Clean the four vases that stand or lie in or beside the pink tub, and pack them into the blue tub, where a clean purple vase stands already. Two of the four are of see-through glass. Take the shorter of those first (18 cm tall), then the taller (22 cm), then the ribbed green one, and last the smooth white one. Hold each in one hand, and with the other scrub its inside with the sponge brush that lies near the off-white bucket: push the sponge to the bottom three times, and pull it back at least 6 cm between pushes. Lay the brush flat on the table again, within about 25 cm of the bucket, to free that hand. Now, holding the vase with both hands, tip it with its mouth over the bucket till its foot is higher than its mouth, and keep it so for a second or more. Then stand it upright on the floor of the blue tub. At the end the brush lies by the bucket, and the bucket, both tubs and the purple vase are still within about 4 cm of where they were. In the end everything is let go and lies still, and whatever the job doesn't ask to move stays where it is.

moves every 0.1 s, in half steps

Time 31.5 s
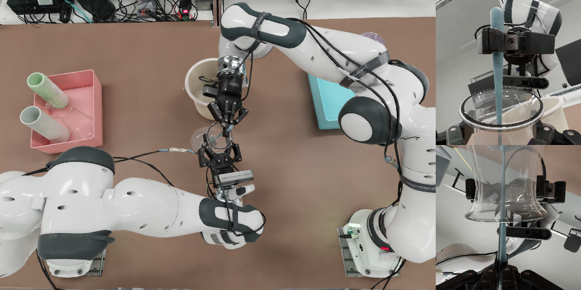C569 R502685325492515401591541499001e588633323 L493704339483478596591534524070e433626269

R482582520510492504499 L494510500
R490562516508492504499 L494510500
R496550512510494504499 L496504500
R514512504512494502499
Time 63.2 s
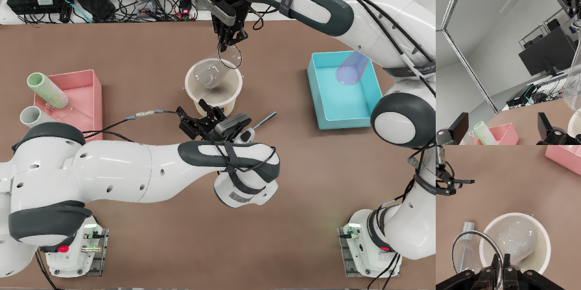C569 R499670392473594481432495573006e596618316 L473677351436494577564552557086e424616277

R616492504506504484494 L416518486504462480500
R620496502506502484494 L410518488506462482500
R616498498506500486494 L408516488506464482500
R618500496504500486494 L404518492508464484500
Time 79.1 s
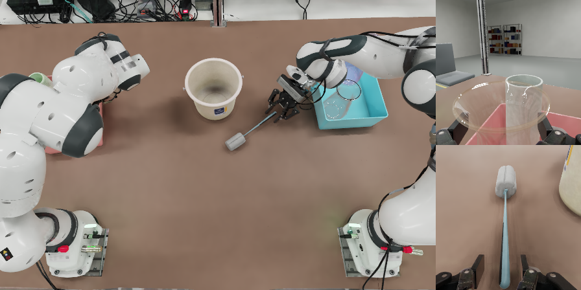C569 R550758376441569457441500581048e623624330 L352717362414515450450500587086e410623312

R492506504 L498504504
R496506502 L498504504
R498506502 L498504504
R500504502 L498504504
R500504502 L498504504
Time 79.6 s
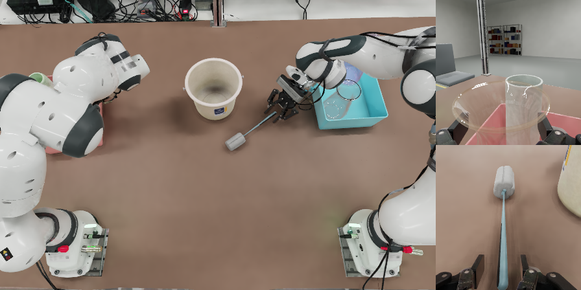C569 R549758377441568457442500581048e623625330 L351717362414515450450500587086e410624312

R500504502 L498504504
R500504502 L500502504
R500504502 L502502504
R500504502 L502500506
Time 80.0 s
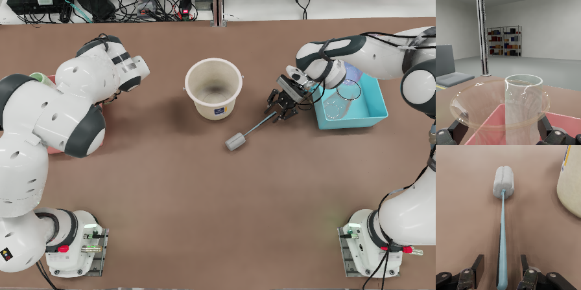C569 R549758377440568458442500581048e623625330 L351718362414514451450500587086e411625313

L504498506
L504498506
L504498506
L504498506
L504498506
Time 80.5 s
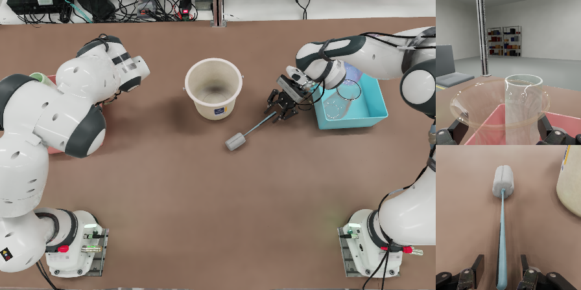C569 R549759377440568458442499582048e623625331 L351718362414514451450500587086e411625313

L502498506
L502498506
L502498504
hold
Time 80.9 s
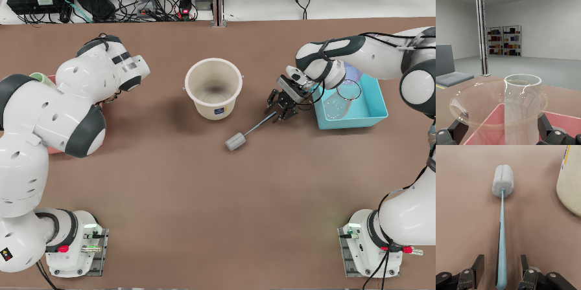C569 R549759377440568458442500582048e622625331 L351718363414514451450500587086e411625313

hold
hold
R500498498498500500460 L500500500500500500460
R500498498498500500460 L500500500500500500460
R500498498498500500460 L500500500500500500460
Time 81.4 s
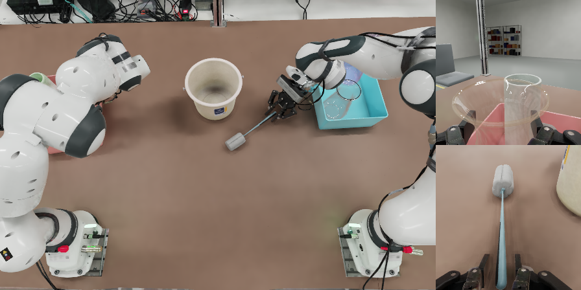C569 R549759377440568458442500582025e622625331 L351718363414514451450500587070e411625313

R500498498498500500467 L500498500500500500460
R500498498498500500483 L500498500500500500460
R500498498498500500492 L500498500500500500460
hold
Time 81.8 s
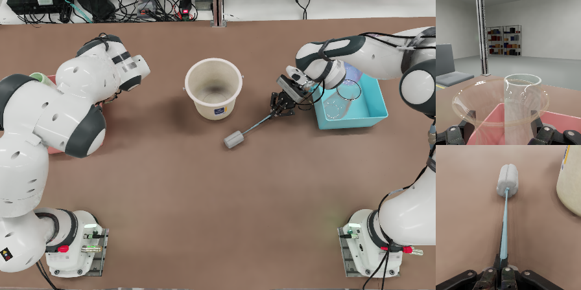C569 R549759377440568458442500582002e622625331 L351718363414514451450500587071e411625313

hold
hold
hold
hold
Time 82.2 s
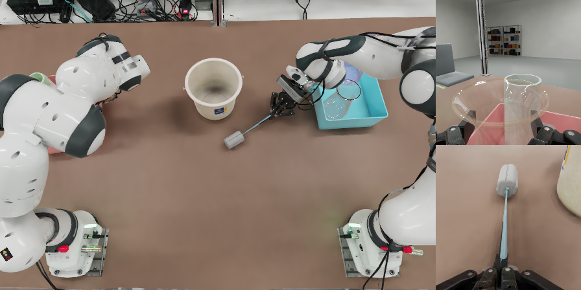C569 R549759377440568458442500581002e622625331 L351718363414514451450500587071e411625313

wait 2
R500490500 L500482498
R500480500 L498466498
R502456504 L498430496
R502436506502500496498 L496396492
R504406512504498488498 L496354488
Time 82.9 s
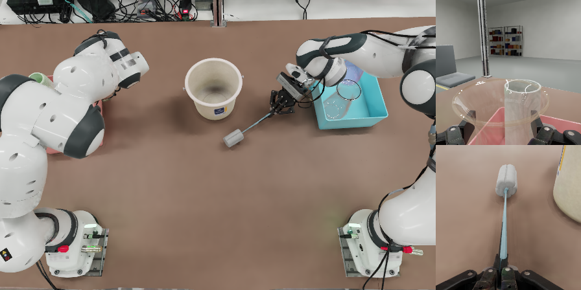C569 R548756378440567457442500581002e622625330 L351715363415514450449500586071e410624312

R508384516506498480498 L494328488
R510370518508494470498 L518326488496514500490
R516366518510492462498 L542338486492524502490
R518378514510492460498 L566376486488534504490
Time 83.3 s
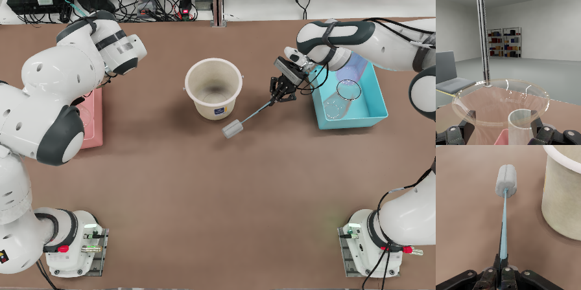C569 R546737383447574458442505581002e620616323 L356691363413514452452502587071e405613303

R518392514510492460498 L578410488486542508490
R520414512510494466498 L572440490486542510490
R520424512510494468499 L570458492486540512490
R520428514510496470499 L568464494486540512490
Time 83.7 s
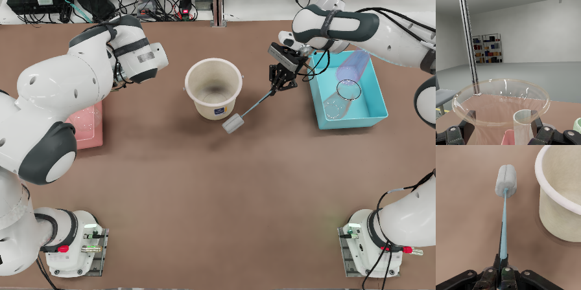C569 R545723385459582459441510580001e617610316 L371685362406510467468507594071e407609296

R520428516510496470498 L564464498488538510490
R518422516510496470498 L568466500488536510490
R516418516510496470499 L574468500490536510490
R516416516512496472499 L578468500490536510490
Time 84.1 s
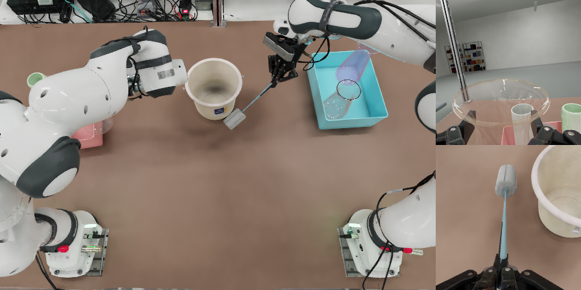C569 R545712387470587461441515580001e615608313 L383685361402507482483512598071e410610291

R516440512510498478499 L554468504494526508490
R516442510510498478499 L556470506494526508490
R518440510510498478499 L562472508494526510490
R516428512512498476498 L576476512494528510490
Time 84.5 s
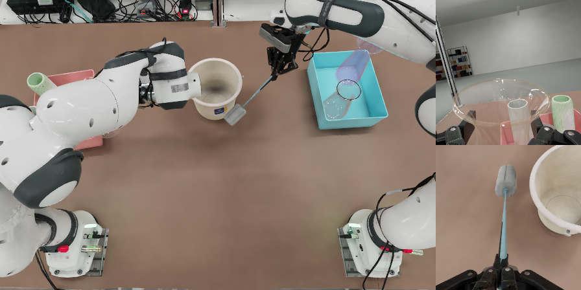C569 R544703388476590463442517580001e614607311 L393685360400506493494517598071e412610288

R516442512512498480499 L562474512496524510490
R512436510512498478499 L572478512498524512490
R512434510512498478498 L576480512498526514490
R510426510514498476499 L588484514496528514490
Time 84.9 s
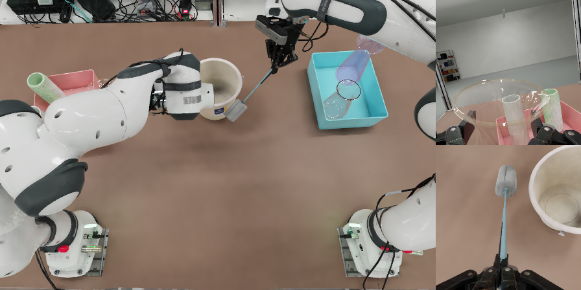C569 R543693389483593466443519580001e612606309 L404686359400506504505520598071e415611286

R512442512512498480499 L570482514498522514490
R510438510512498480499 L576484512498524514490
R510434510514500480499 L580486514498524514490
R508426510514500478499 L590488512498528514490
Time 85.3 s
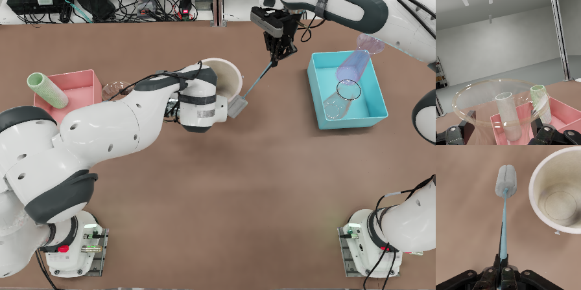C569 R541686389489594469443520580001e611606309 L413688359401505513513523596071e419614284

R508440510514500482499 L572484512500522512490
R506438508514500482499 L578486512500524512490e524524496
R504436508516500482499 L582488512498524512490
R502428506516500480499 L592490512498528512490
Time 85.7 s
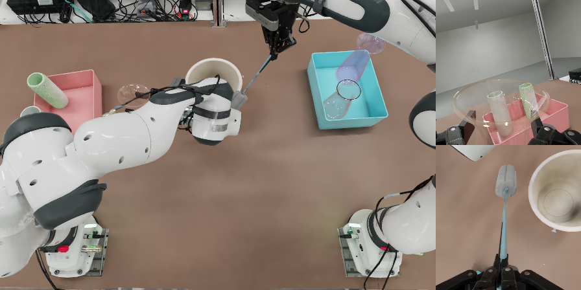C569 R540676388495596472445520581001e609606308 L424690358403504524524525594071e423617282

R504442506514500482499 L572488512500520512490
R500440504516500484499 L574490510500522512490
R496438504516500482499 L580492510500524512490
R494430504518500482499 L594494508498528514490
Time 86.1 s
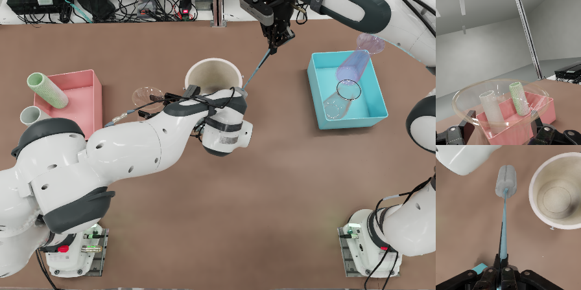C569 R538667387501597477445520581001e606606307 L435693358406503533532529590071e426621281

R496444506516500484499 L576490508500524512490
R490444504518500486499 L582494506500526512490
R488444502518502486499 L586496508500528510490
R484436500520502484499 L596500508498532510490
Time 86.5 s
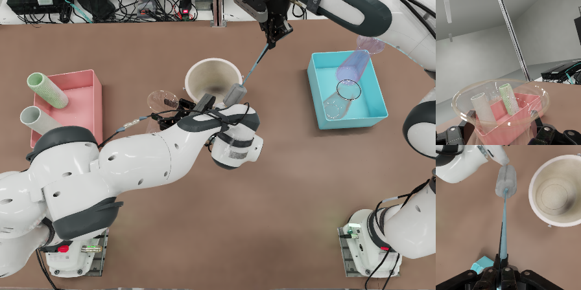C569 R535657384507598483446518583001e603606305 L447696357410501544542533584071e431625278

R476428492522502484499 L604504508496538512490
R470426488526502484499 L608506504496540512490
R468434488524502486499 L600504504496538512490
R464438482528502488499 L598504502496538512490
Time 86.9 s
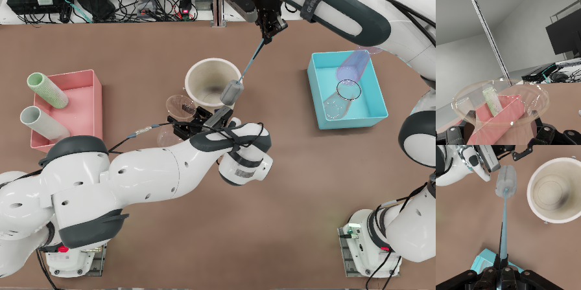C569 R530646379513599493447513584001e599606302 L460701355419501559555538574071e434628274

R462440478530502488499 L596502504496538512490
R466448480528502490499 L584498506498534512490
R466450470530502492499 L570494506500528510490
R466454466532502492499 L558492508500522508490
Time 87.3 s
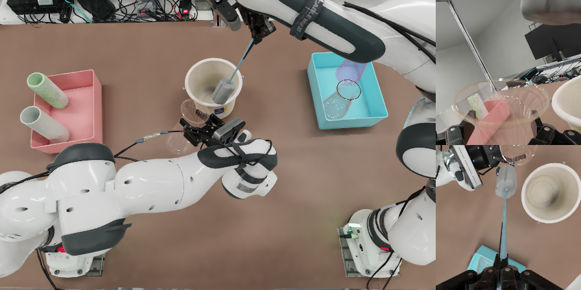C569 R522640374516599504448505585001e596606298 L470704354428500570563543565071e435631272

R470458464532502494499 L548488508502518508490
R474474468530500496499 L538484510502514506490
R480490478526500496499 L528480512504510506490
R490502486522500496499 L524478512504508504490
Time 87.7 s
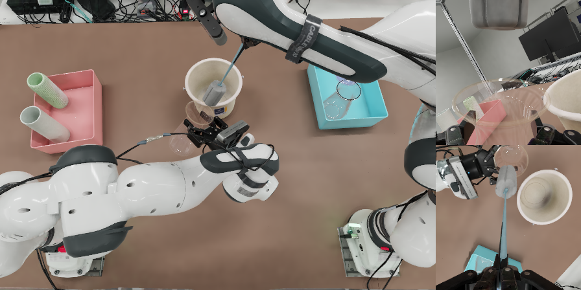C569 R515637367517598513448498586001e595604294 L473705354431500572565545562071e436631271

R496506494518500496499 L520476512506508504490
R498506498518500496499 L520476512506508504490
R502500502516500498499 L520476512506508504490
R504502504514500498499 L518478512506508504490
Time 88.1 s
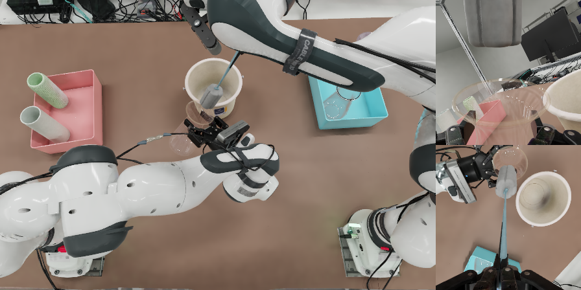C569 R513638365517597515449496586001e596603292 L474705354431500572565545562071e436632271

R506504506514500498499 L518478510506508504490
R504506506512500498499 L518478510504508504490
R502510506512500498499 L518478510504508504490
R504504506512500498499 L518476510504508504490
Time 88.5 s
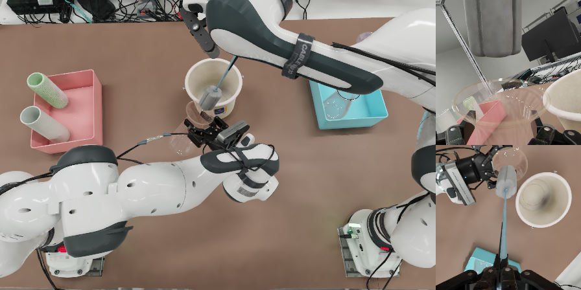C569 R513640365517597515449496586001e596602291 L474705354431500572565545562071e436632271

R506500508512500498499 L518476510506508502490
R508494508512498498499 L518476510506508502490
R510492508512498498499 L518476510506508502490
R510492510512498498499 L518476510506508502490
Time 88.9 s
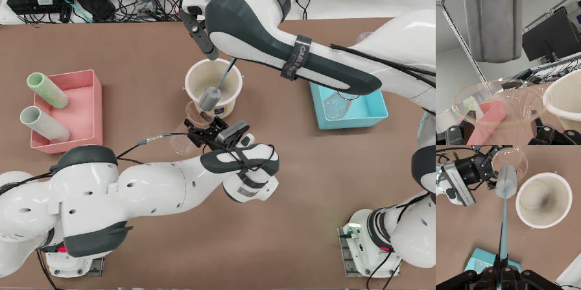C569 R512641364518597515449496586001e596602291 L474705354431500573565545561071e436632271

R510492510512498498499 L518476510506508502490
R510492510512498498499 L514480508504506502490
R510492510512498498499 L508486504
R510492510512498498499 L504490502
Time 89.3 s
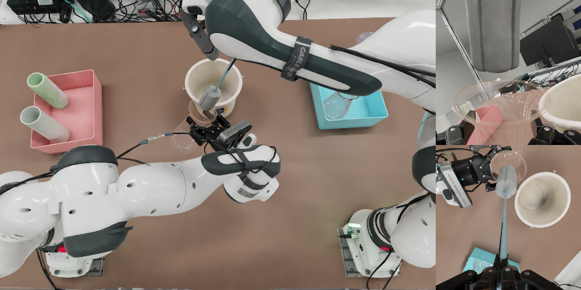C569 R512641365518597517449494586001e597602291 L476703355434498575567544560071e436632271

R510494506510500498499 L500492500
R510496502506500498499 L500494500
R508500502 L500494500
R506502504 L498494500
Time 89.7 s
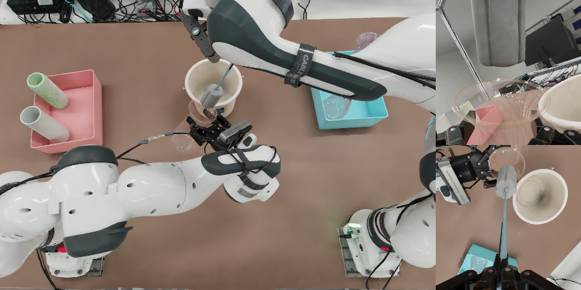C569 R513640365518596520448492585001e598601289 L476703355434498575567544560071e436632271

R504504508 L498494500
R502504508 L498494500
R502502508 L498494500
R502502506 L498494500
R502502506 L498494500
R502502506 L498494500
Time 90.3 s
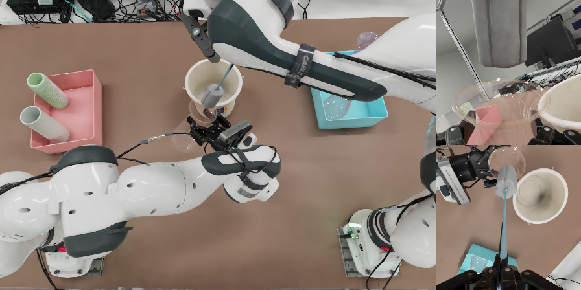C569 R513640365519596521448492585001e598601289 L476703355434498575567544560071e436632271

R502502506 L498494500
R502502506 L498496500
R502502506 L498496500
R500502504 L498496500
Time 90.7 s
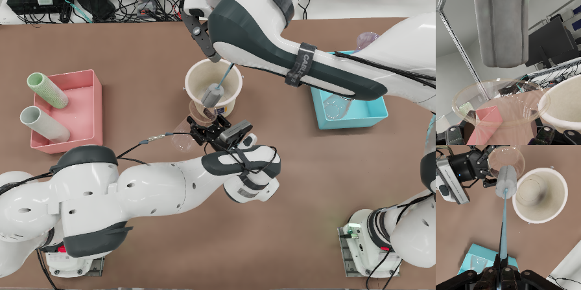C569 R514640365518596521448492585001e598601289 L476703355434497575566544560071e436632271

L498496500
L496496498
L496498500
L498498500
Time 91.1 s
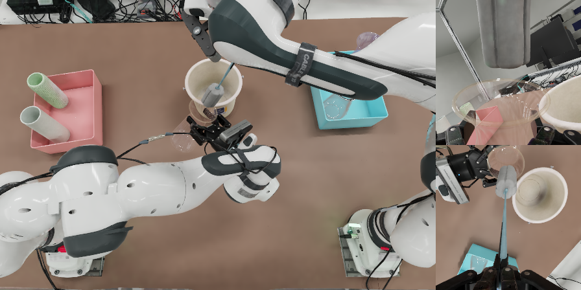C569 R514640365518596521448492585001e598601289 L476702355434497575566544560071e436632271

hold
R496506506496498500499
R492512510494498500499
R486524512490496500499
R478534514488494500499
R464556506488492500499
R452572496490492502499
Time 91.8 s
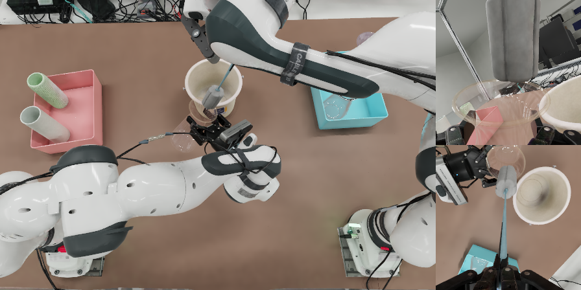C569 R512645367519596519448494585001e597602291 L476702355434497575566544560071e436632271

R450574490490494502499
R450582482492496502499
R450584478494498502499
R448588474
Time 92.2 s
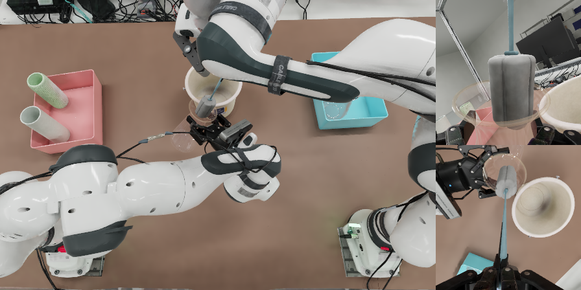C569 R506656365518597518446495584001e595603293 L476702355434498575566544560071e436631271

R460566478
R462568478
R460574482
R454586482
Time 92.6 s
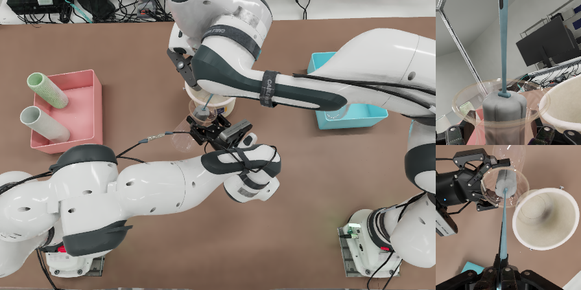C569 R501664363518597517445495584001e594604293 L476702355433498575566545560071e436631271

R464568486
R460572486
R460572486
R454582482
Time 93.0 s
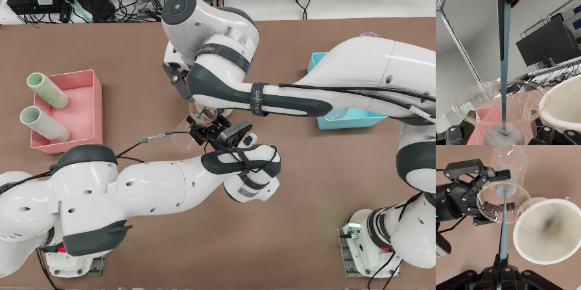C569 R496676360517597516446496584001e591606294 L476702355433498575566544560071e436631271

R462564486
R460568486
R456570488
R452580486
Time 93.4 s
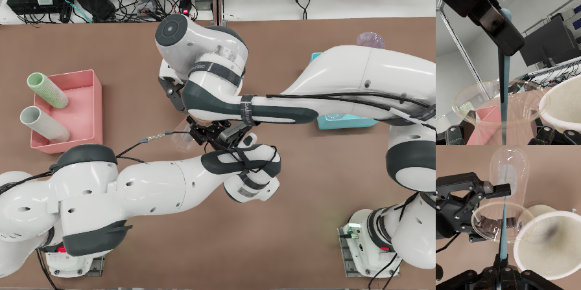C569 R491686357518597516446496584001e588609296 L476702355433498575566544560071e436631271

R460564490
R460568488
R458568488
R466552492
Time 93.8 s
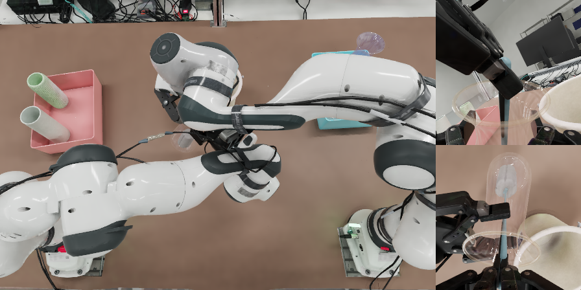C569 R487695355518597516445496584001e585612297 L476703355433498575566545560071e436631271

R474534496
R500484506 L502494500
R522440518 L504494500
R544398526 L504494500
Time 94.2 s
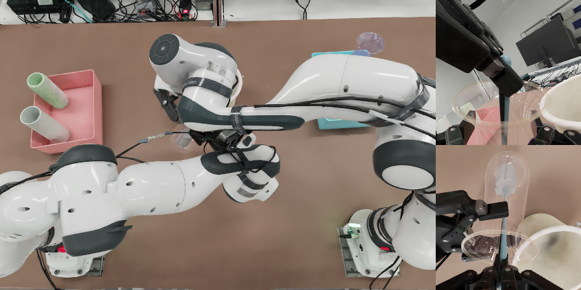C569 R487693357517597517446495584001e585611297 L475702355434498575566545560071e436631271

R564364532 L504496500
R566366524
R558384512492498500498
R524452496492498500499 L500506498
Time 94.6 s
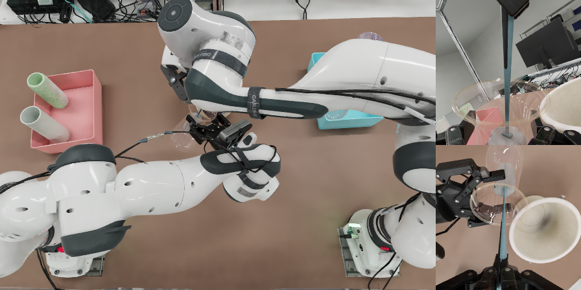C569 R496675362518596520447493584001e590607294 L476701356434497575566544560071e435631271

R496510486490498500499 L500508496
R474560478490498500498 L500508496
R460586474490498500498 L500508496
R450598472492500500499 L498508498
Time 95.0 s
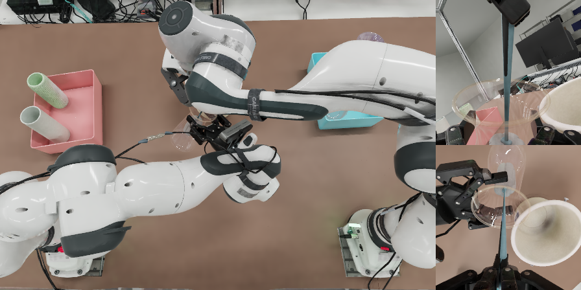C569 R495680360518597518445494584001e590607294 L476701355434497575567544560071e435631271

R454582476494502500499 L496508500
R452578478 L496508500
R452576482 L496508500
R450582484 L496508500
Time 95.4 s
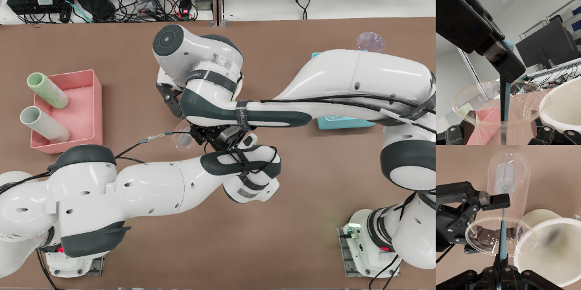C569 R489691356517597516446496584001e586610296 L476701355434497575567544560071e435631271

R460566490 L496508500
R470548494 L496508500
R474534498
R500484508 L504496504
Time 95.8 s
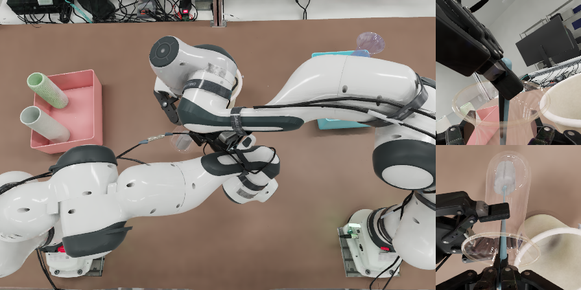C569 R487696355518597516446496584001e585612297 L475703355434497575566545560071e436631271

R522440520 L504494504
R544398528 L504494502
R566362534 L504494502
R566366526 L504496502
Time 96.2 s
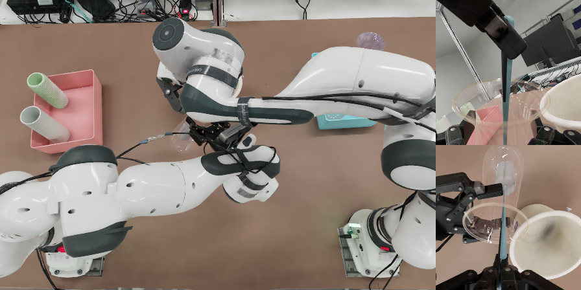C569 R492684360518597519447493585001e588609296 L476703355434497575566545560071e436631271

R558384514492498500499 L502496502
R524452496490496500498
R494510486490498500498
R470558478490498500498 L504500498
